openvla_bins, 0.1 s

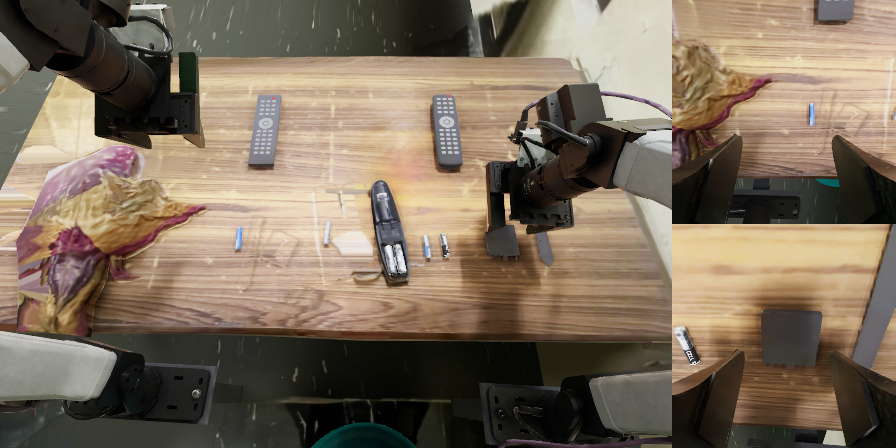R 293 3 602, -2 19 98, 100 3 1, 69. L -230 -121 499, 3 2 100, 100 0 -3, 74. Camera 594, -2 -44 -90

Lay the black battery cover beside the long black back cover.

120 119 115 134 129 127 202 128 128 128 128 128 128 217
